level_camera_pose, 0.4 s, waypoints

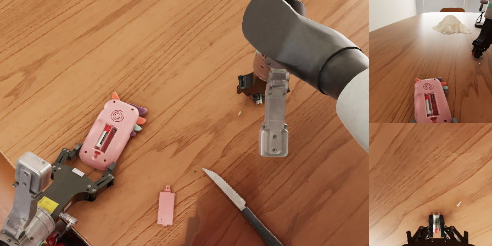R 138 830 419, 1 99 13, -100 0 2, 9. L -158 825 288, 47 38 80, 86 0 -50, 63. Camera 844, 0 92 40, 100 0 0
R534708355501599513400500502009 L460706322547538580586500450063

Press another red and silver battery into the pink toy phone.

R535706355500599514400500505000 L460706322547538580586500449053
